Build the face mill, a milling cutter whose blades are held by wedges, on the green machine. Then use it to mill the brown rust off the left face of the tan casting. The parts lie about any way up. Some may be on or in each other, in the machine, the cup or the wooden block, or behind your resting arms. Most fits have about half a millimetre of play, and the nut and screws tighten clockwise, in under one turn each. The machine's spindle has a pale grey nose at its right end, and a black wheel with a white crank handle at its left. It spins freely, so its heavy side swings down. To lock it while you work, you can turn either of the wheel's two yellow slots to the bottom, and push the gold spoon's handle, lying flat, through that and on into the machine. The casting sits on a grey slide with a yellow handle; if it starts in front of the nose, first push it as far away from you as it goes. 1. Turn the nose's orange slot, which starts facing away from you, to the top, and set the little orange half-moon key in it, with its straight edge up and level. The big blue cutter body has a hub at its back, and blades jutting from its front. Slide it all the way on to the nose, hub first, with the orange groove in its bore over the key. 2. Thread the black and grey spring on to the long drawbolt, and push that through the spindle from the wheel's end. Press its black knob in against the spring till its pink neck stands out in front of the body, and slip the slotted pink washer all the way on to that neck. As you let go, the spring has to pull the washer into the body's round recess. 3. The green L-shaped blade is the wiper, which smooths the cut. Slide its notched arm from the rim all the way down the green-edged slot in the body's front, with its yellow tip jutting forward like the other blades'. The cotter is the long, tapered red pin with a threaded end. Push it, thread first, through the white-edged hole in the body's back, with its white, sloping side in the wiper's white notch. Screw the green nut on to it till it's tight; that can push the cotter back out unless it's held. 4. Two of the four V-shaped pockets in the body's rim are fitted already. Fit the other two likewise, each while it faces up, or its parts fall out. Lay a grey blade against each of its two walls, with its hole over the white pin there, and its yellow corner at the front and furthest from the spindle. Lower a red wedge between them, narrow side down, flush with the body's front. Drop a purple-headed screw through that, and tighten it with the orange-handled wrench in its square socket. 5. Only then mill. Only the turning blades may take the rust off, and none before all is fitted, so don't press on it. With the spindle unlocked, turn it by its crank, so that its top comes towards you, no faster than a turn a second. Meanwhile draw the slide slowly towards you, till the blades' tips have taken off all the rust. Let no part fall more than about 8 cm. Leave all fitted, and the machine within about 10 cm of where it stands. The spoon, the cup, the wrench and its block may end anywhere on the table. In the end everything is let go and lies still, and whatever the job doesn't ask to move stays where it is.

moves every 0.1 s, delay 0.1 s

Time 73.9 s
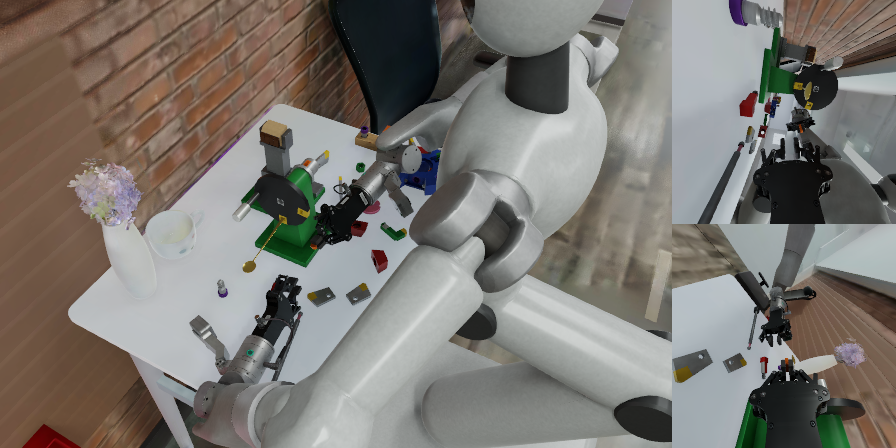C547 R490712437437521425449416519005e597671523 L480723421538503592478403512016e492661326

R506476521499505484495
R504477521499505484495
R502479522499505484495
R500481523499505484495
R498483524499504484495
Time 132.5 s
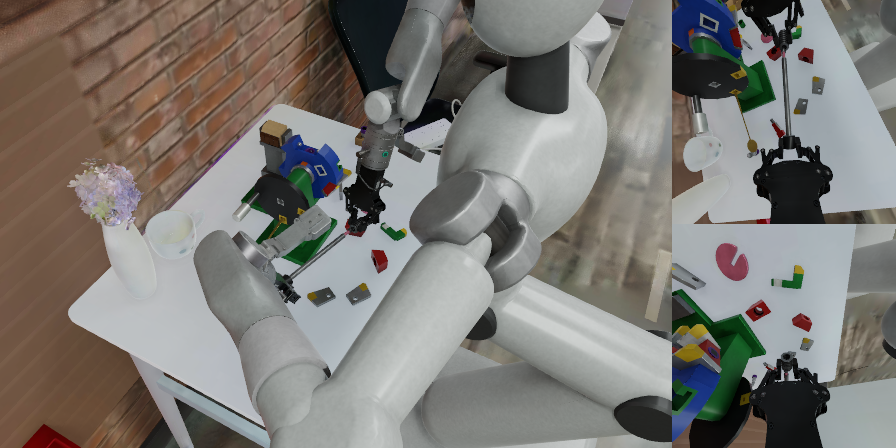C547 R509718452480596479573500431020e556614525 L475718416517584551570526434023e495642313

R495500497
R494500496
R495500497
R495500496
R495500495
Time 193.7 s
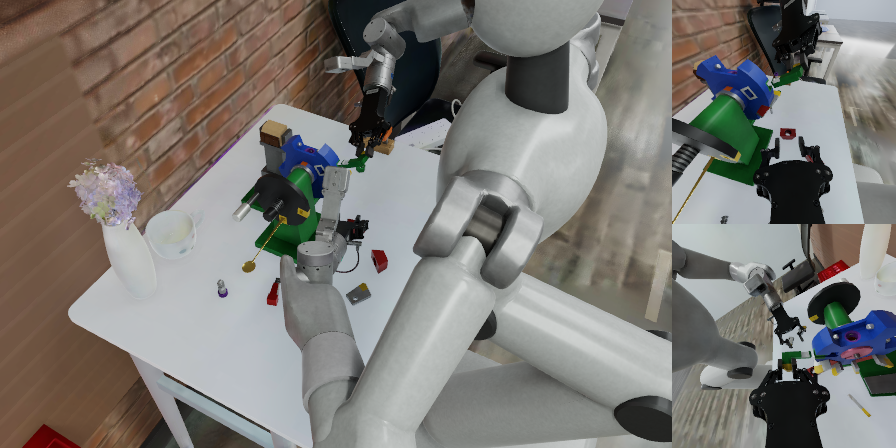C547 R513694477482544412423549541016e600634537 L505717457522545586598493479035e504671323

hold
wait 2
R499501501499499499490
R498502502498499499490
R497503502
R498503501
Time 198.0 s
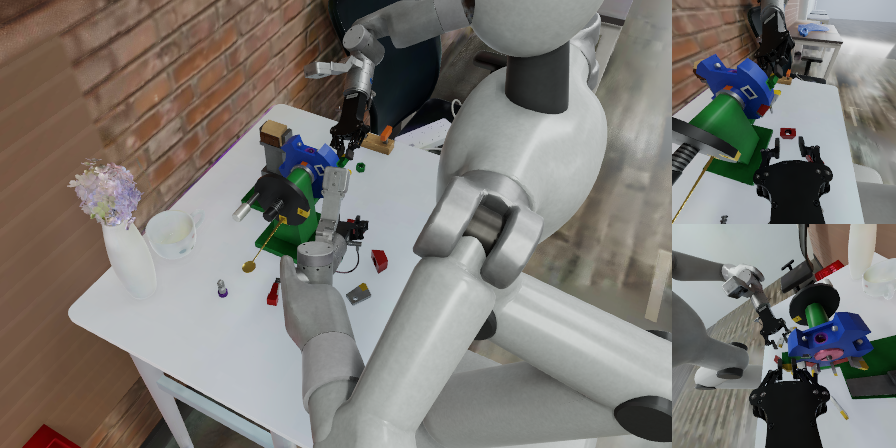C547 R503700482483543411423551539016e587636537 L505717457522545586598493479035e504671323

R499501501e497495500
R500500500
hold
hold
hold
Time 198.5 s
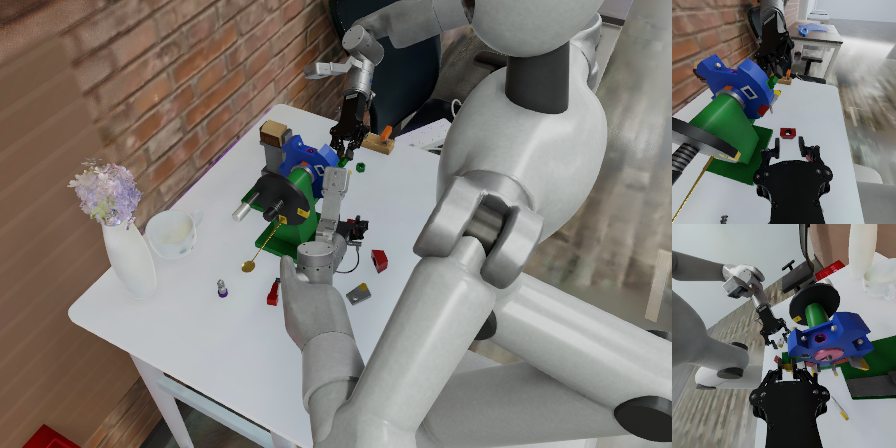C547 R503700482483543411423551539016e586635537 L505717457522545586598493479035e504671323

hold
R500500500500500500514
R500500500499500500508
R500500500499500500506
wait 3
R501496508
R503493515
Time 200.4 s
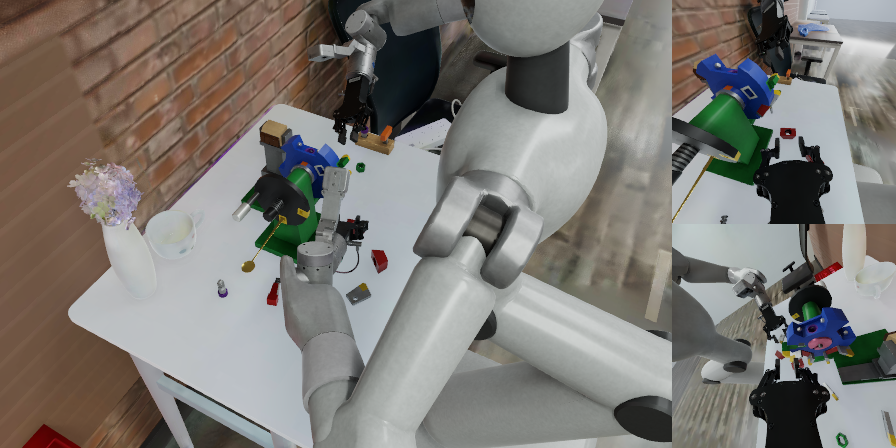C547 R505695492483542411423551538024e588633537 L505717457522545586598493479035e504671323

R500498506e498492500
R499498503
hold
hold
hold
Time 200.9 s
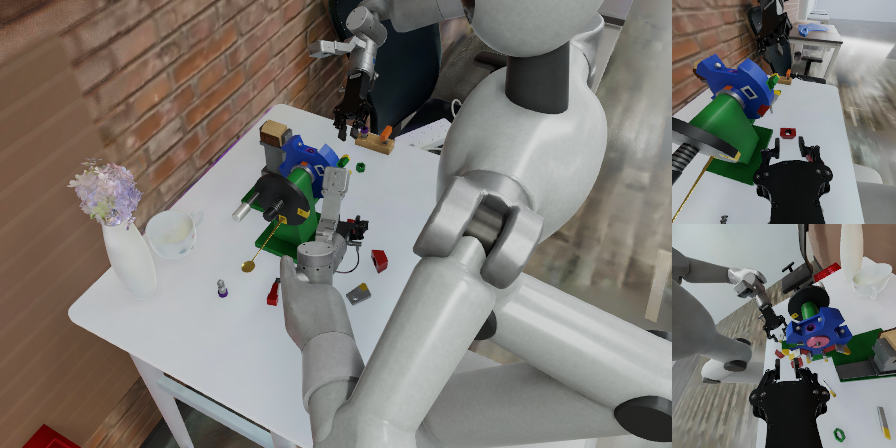C547 R505694493483542411423551539024e586631537 L505717457522545586598493479035e504671323

hold
R502503502503496501520
R503507504506493503520
R502510507509490506513
R502511510512488507500
R501510511513487507500
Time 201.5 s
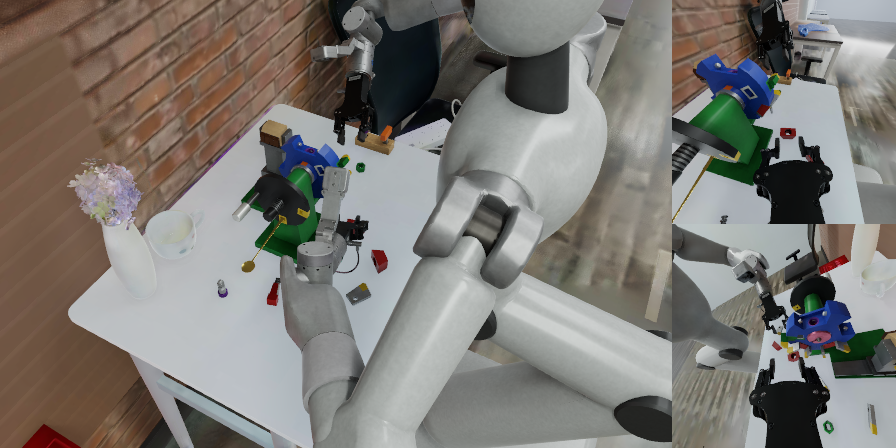C547 R507699496492552415415541533043e582627537 L505717457522545586598493479035e504671323

R502510510512487507500
R503511510512487506500
R502511509512487506500
R502512509512487507500
R502511509511487507500
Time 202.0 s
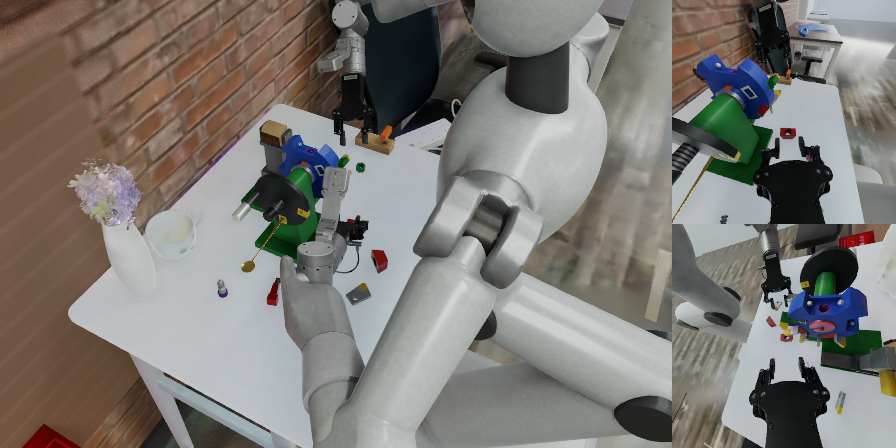C547 R509705501503568426406526520043e576622535 L505717457522545586598493479035e504671323

R503511508511487507500
R503512507511487507500
R503511507511487507500
R503511508511487507500
R503511507511487506500
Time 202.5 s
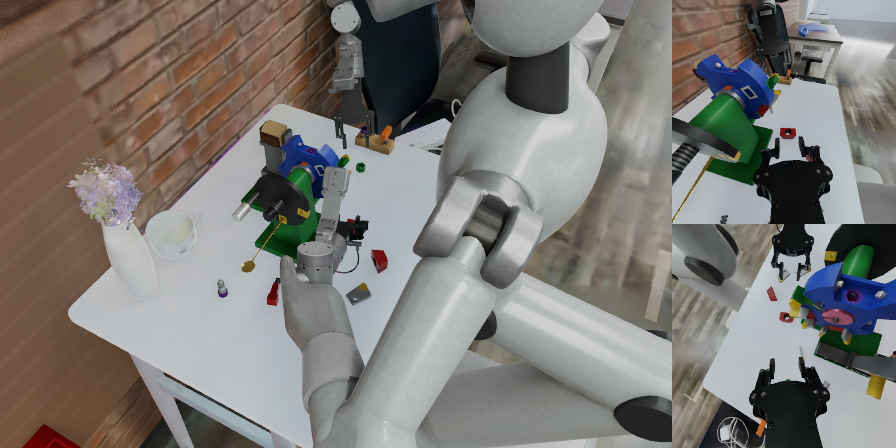C547 R511712506509583444401512501043e575619535 L505717457522545586598493479035e504671323

R504511507511487506500
R503511507511487507500
R503511507511487507500
R504511508511487507500
R504511507511487507500e510504503
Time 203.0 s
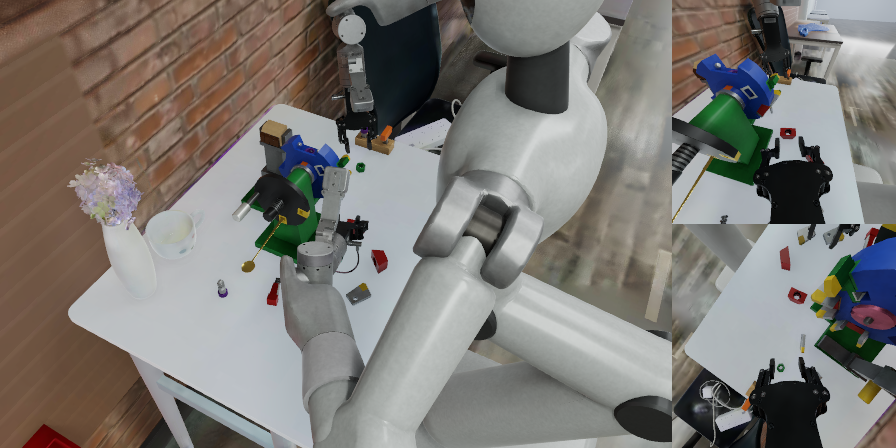C547 R512718511509594466402502479043e575616534 L505717457522545586598493479035e504671323

R504511507511487506500e511507504
R504512506510488506500
R504512506510488507500
R505512507510487507500
R505512507510487506500
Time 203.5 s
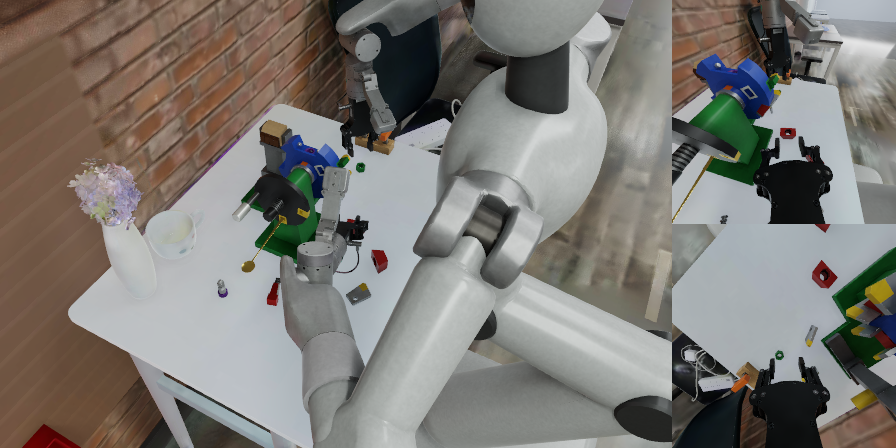C547 R514724517503599489411498455043e580618536 L505717457522545586598493479035e504671323

R504511506510489506500e513512504
R503507502506493504500e512514504
R505508500504495502500
R503507503505494503500
R503506502504494503500
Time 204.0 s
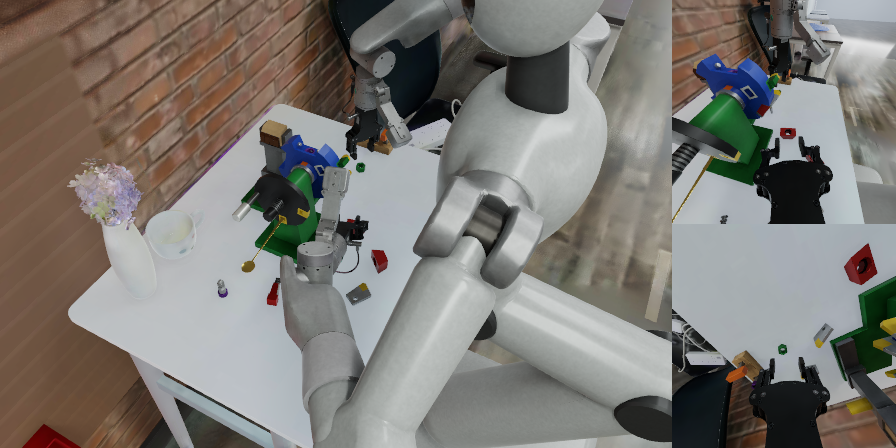C547 R515729521494600505420499440043e584621537 L505717457522545586598493479035e504671323

R504506502504495503500
R502504501503497502500e507509502
R503504500502497501500e507510502
R503506501503496502500
R503506501504495502500
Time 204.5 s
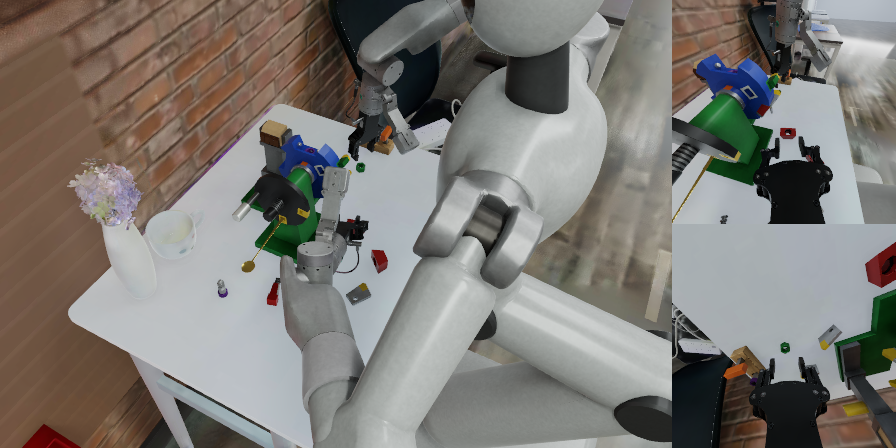C547 R515731522490599511425500434043e586623537 L505717457522545586598493479035e504671323

R502504500502497501500
R502502498
hold
hold
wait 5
R499509501
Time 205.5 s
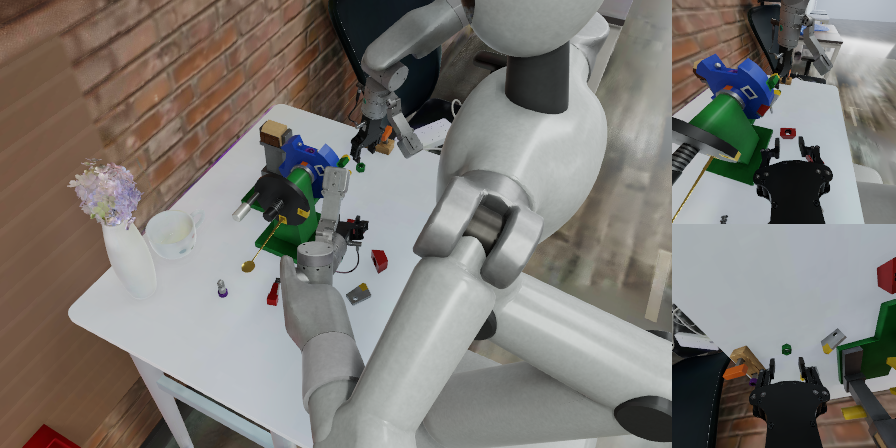C547 R516732522489598513427501431043e586624537 L505717457522545586598493479035e504671323

R497516502
R498517502
R499510501e499508500
R499508501500499500500e501508500
R500509501
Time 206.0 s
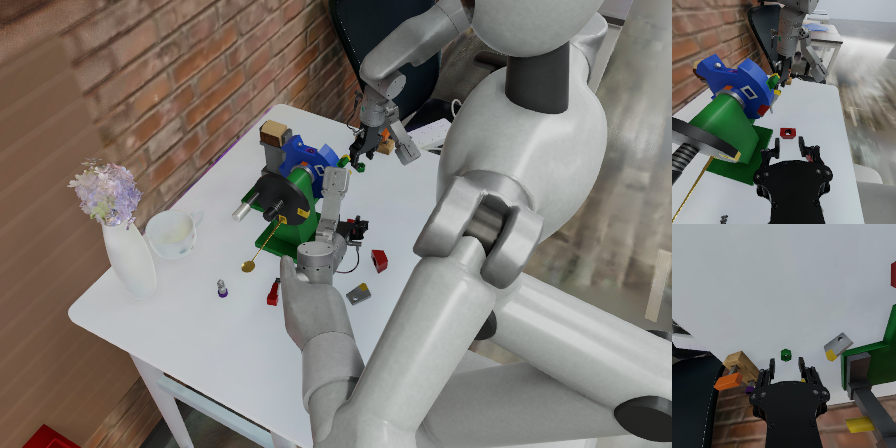C547 R515738523488598513428500431043e584626537 L505717457522545586598493479035e504671323

R500509502
R498507501
R498507501
R499506501
R499506502
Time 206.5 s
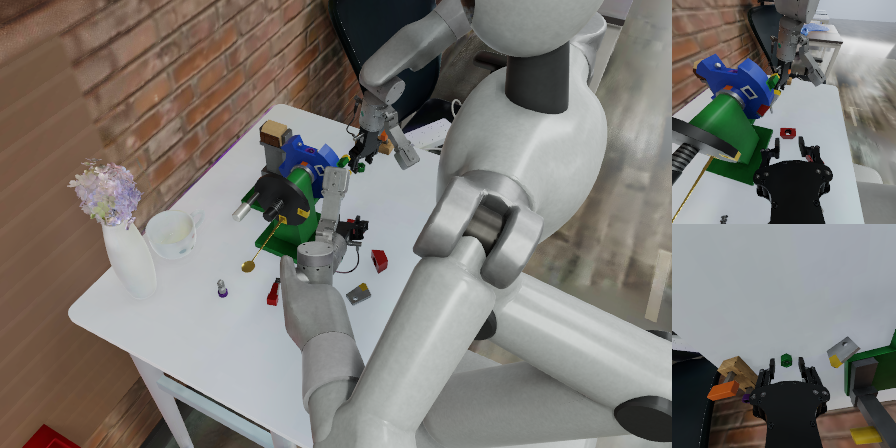C547 R515742523488598513428500431043e583629537 L505717457522545586598493479035e504671323

R499506502
R499503501500500500460
R499501501500500500460
R499500501500500500469
R499500501500500500480
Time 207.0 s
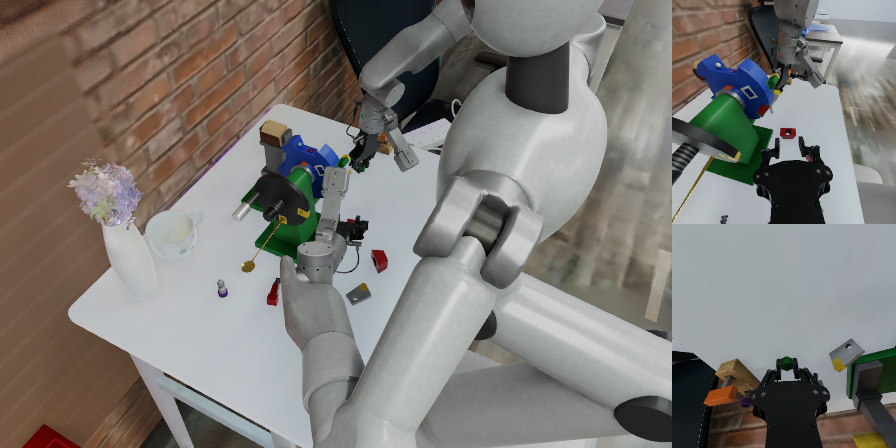C547 R514743523488598513428500431021e583629537 L505717457522545586598493479035e504671323

R499500500500500500480
R499500500500500500480
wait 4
R500494500
R500488500
R499478500
R499472501
R498481501
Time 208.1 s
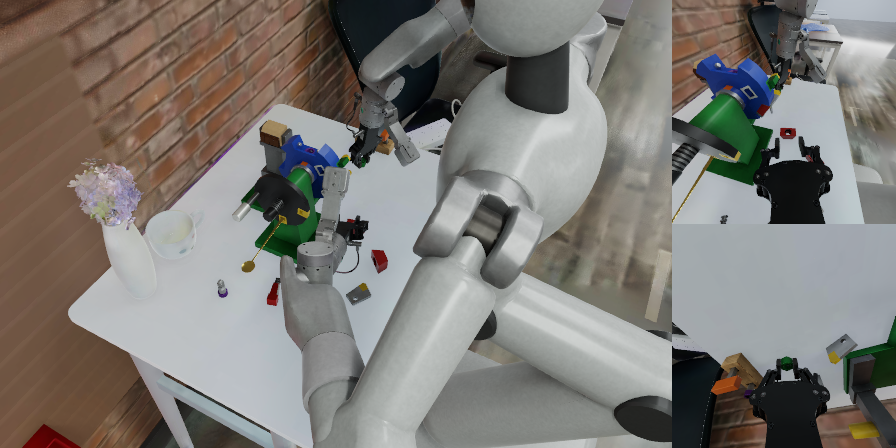C547 R515736523489599512428500431021e585627537 L505717457522545586598493479035e504671323

R498493501
hold
hold
L492503490496500501500
L483506480491500503500
L477505475488500505508
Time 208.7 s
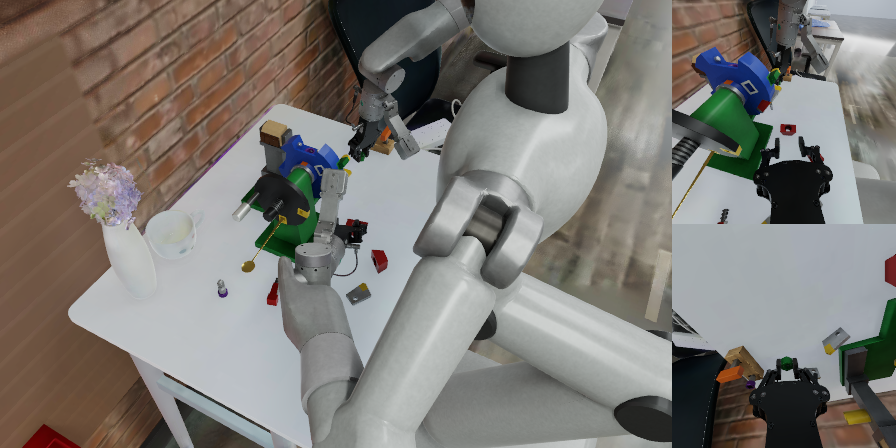C547 R514735524488598512428500431021e586626537 L502720452521552583598493480035e503669322

L478504475488500505509
L478503476489500505506
L478503475489501504500
L478504474489501505500
L476505475489500505500
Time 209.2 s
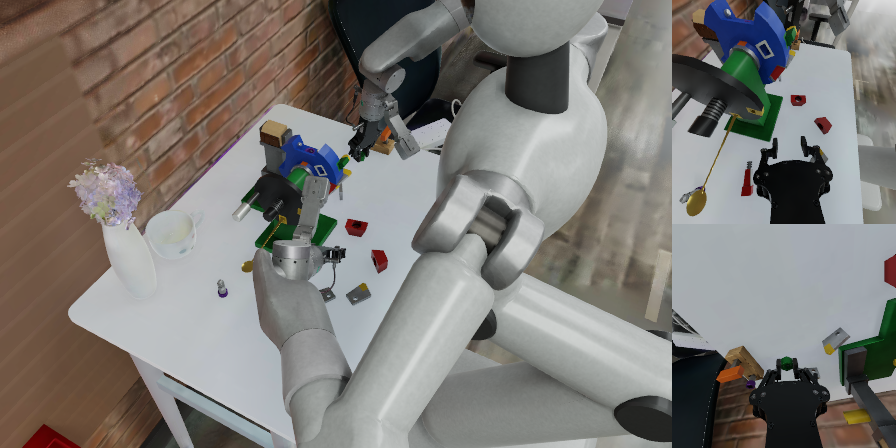C547 R514734524488598512428500431021e586626537 L491724439516570569598496481043e500661318

L477505475488500504500
L475506474487500505500e497494499
L475507474488500505500e498495499
L474506477489499504500
L474507479490499504500
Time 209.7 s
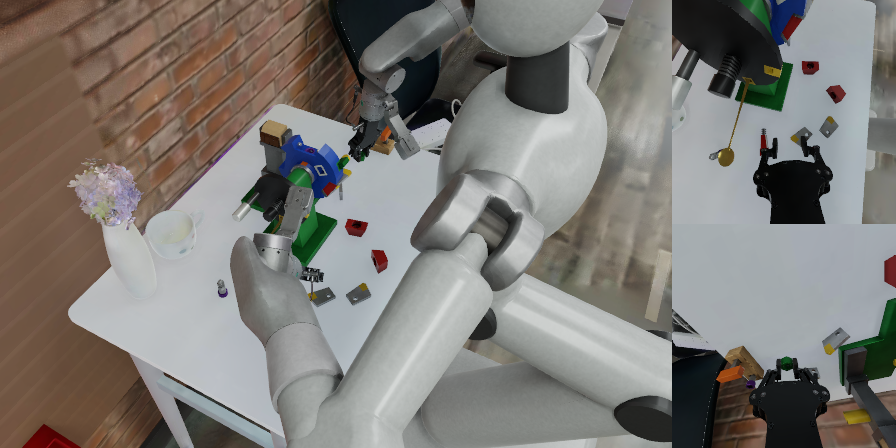C547 R514734524488598512428500431021e586626537 L480727426511585552598499481043e497657318

L478507483492500503500
L482506485493500503500
L488503491495499502500
L490503497497499501500
L489504499
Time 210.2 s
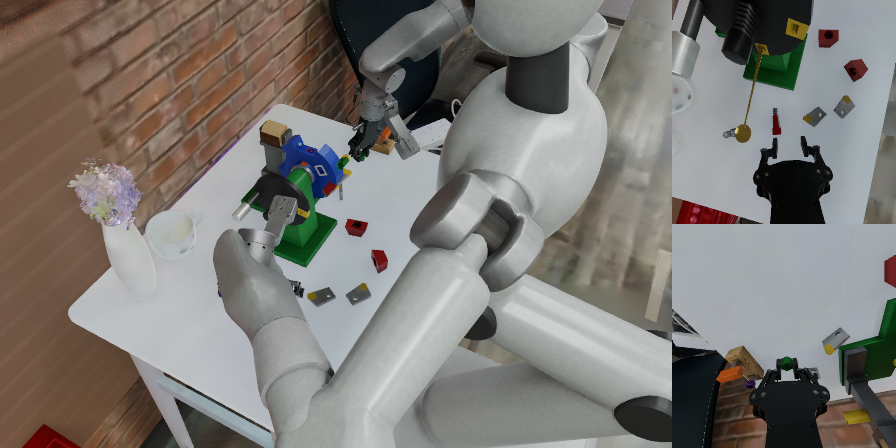C547 R514734524488598512428500431021e586626537 L472730420507590543598501481043e495656319

L489504500498500500500
L491503500
L493502500499500501500
L493503499
L493503499499500500500
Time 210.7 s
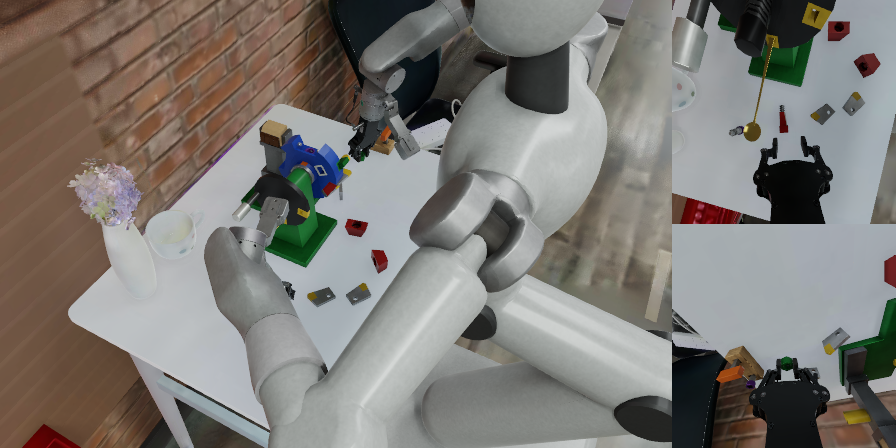C547 R514734524488598512428500431021e586626537 L468731420506591541598501481043e493657322

L493502499498500500500
L494501500
L497501500
hold
hold
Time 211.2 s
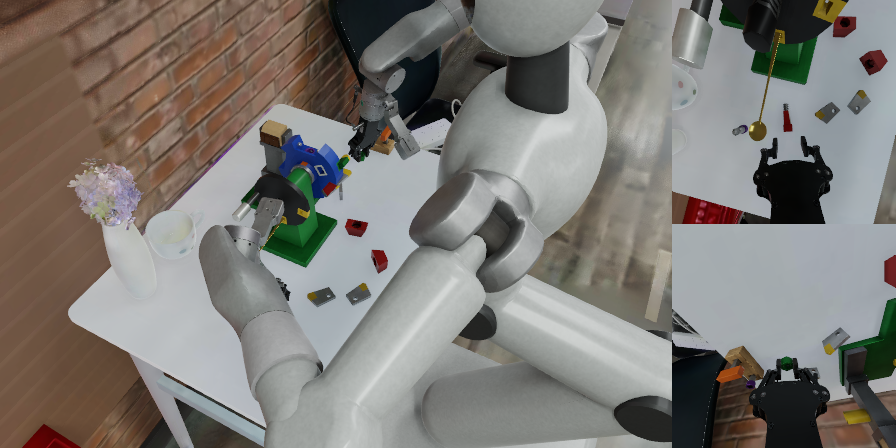C547 R514734524488598513428500431021e586626537 L466732420507592539598501481043e492657323

hold
L500509503
L500515506
L502516507500499500500
L501509503
L502508502
L500509503
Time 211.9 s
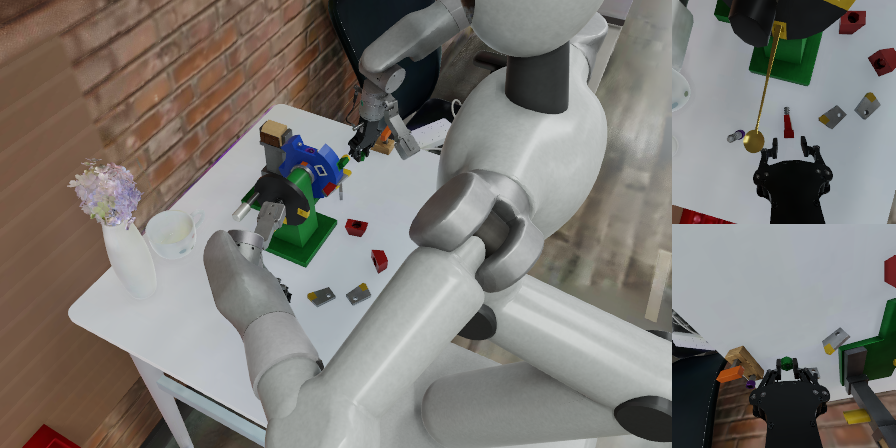C547 R514734524488598512428500431021e586626537 L466737422506592540598502482043e492660325

L501509503
L501507502
L501506502
L501506502
L500507502
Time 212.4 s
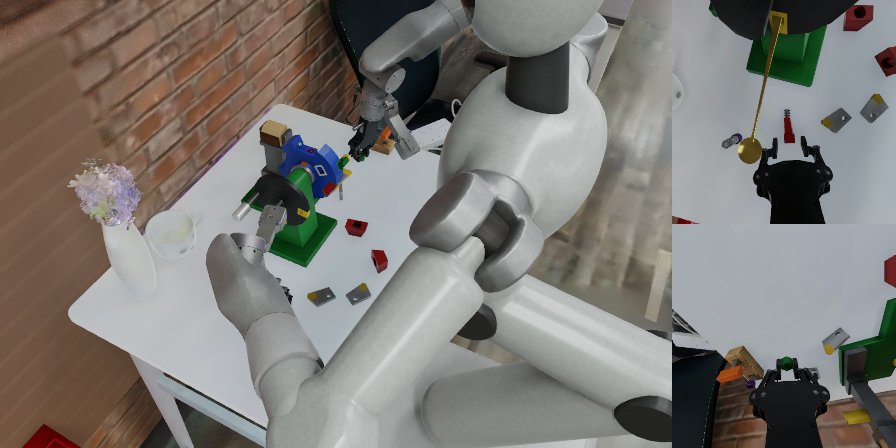C547 R514734524488598512428500431021e586626537 L466741424506592540598502482043e492662327

L500506502
L501503501500500500460
L500501500500500500460
L500501500500500500470
L500501500500500500481
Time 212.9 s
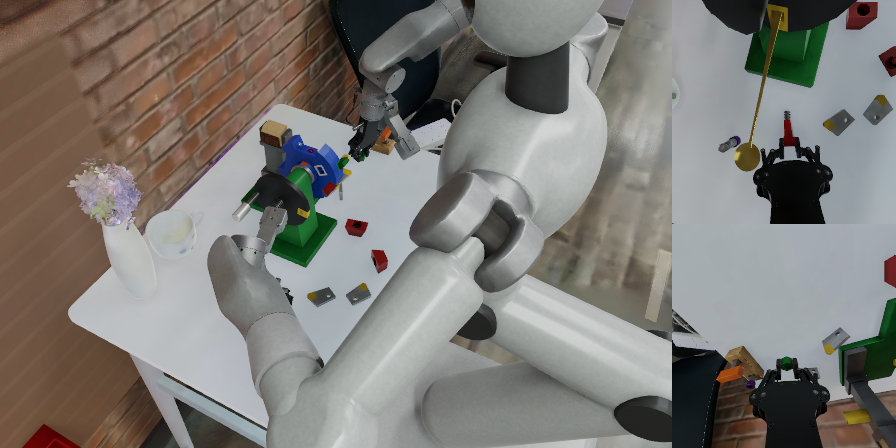C547 R514734524488598512428500431021e586626537 L466742424506592540598501482020e492663327

L500500500500500500481
L500500500500500500481
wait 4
L500494500
L501488500
L501478501
L500470503
L499478503
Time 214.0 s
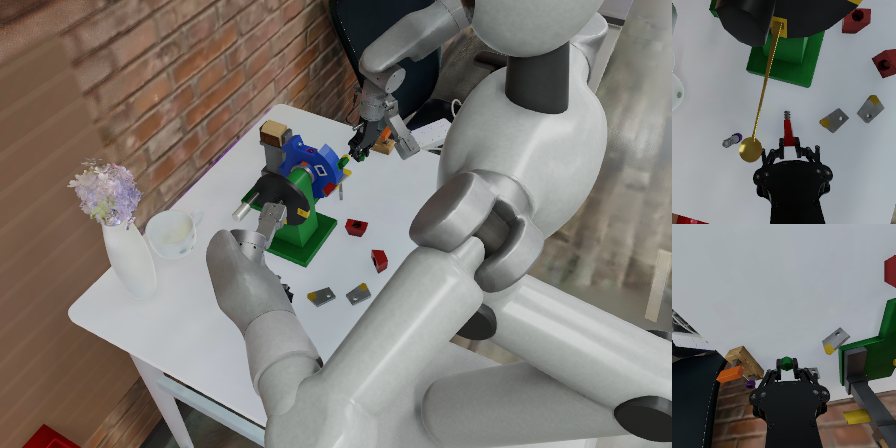C547 R514734524488598513428500431021e586626537 L467736424506592539598501483020e492662327

L500490503
L502496502
L502496502
L502496502
L501496501
L500498501
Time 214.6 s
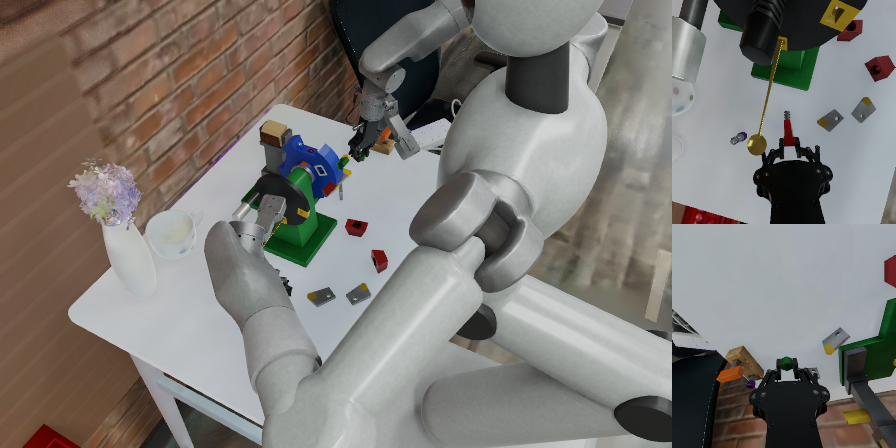C547 R514734524488598513428500431021e586626537 L466734424506592539598501482020e491660326

hold
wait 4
L504498501499495500490
L508496501498491499490
L514496501497487497490
L516496501496483496490
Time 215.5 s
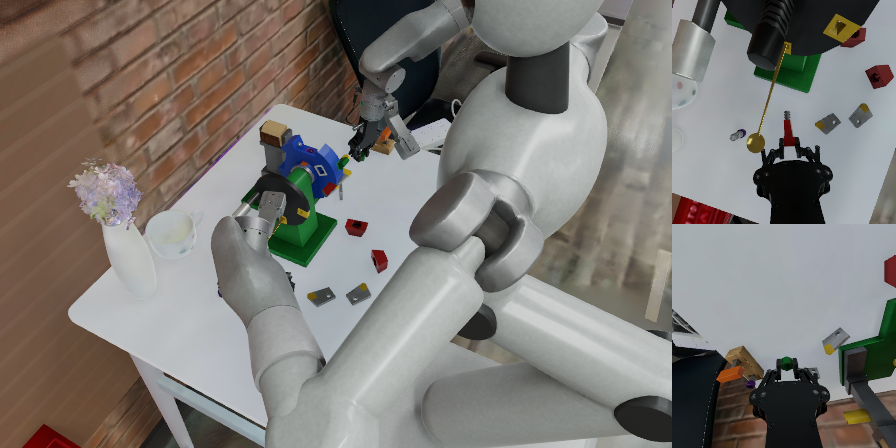C547 R514734524488598513428500431021e586626537 L469732424502593537600500495020e492661326

L518495502496482496490
L518495502496483497490
L515495497494482498490
L515494495494481498490e489488503
L513496494494485498490e492492503
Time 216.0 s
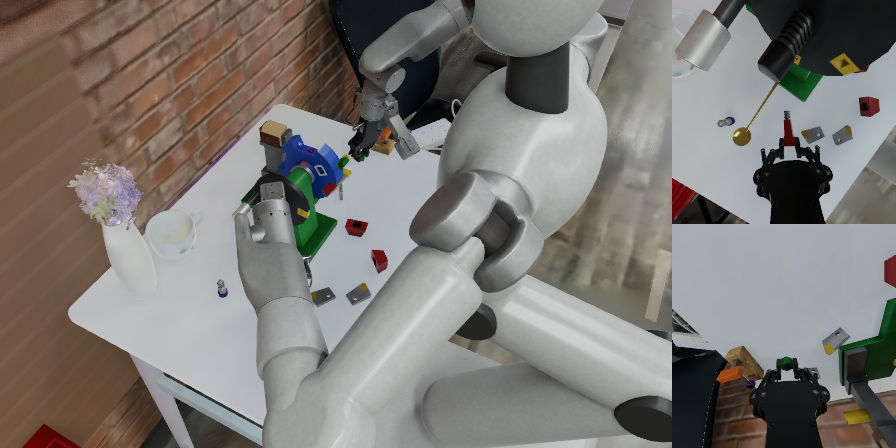C547 R514734524488598513428500431021e586626537 L476729426498594533597494524020e491661328

L512497495495487498490
L509498497496489498490
L509498500498492498490e492492504
L506498500498493499490e490487503
L501499498498496501490
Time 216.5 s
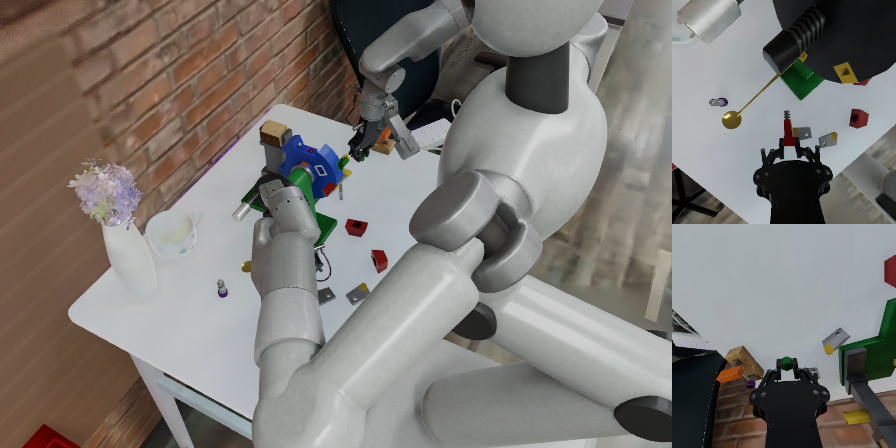C547 R514734524488598513428500431021e586626537 L481728425496596527590492543020e488659329

L503499499499496500490
L506499499498495499490
L506499500498494499490e492492505
L505500500499496499490e492490504
L500500498
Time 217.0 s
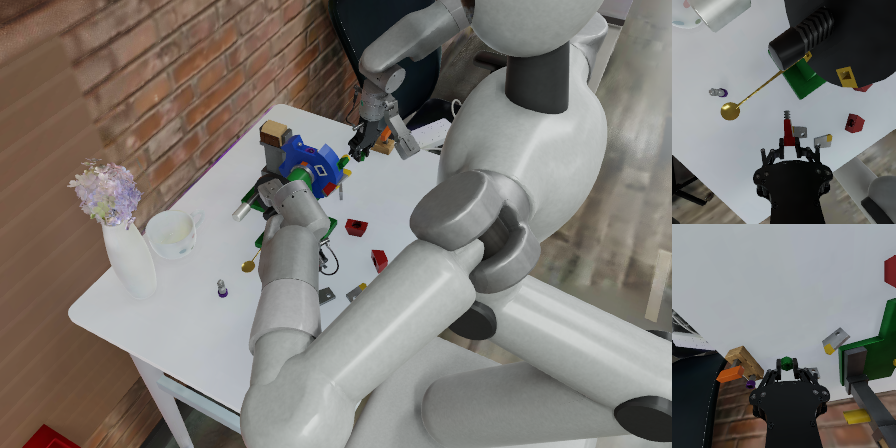C547 R514734524488598513428500431021e586626537 L483727426495597525586491550020e486657331

L499501498
L500501498
L500502498
L500502498
L500501498
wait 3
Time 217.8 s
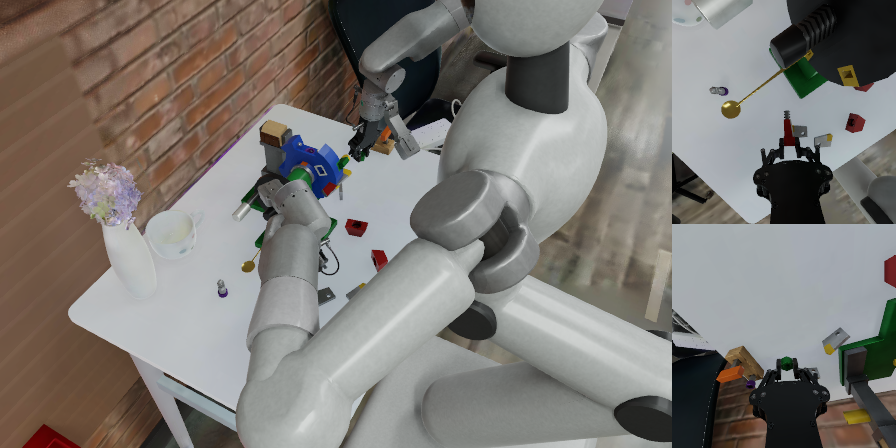C547 R514734524488598513428500431021e586626537 L483727425495597524586492550020e484654331

hold
Le493487502
Le486474504
L497499500e484468507
L498499500e484465509
L497498501e485462510
L497497502e486459512
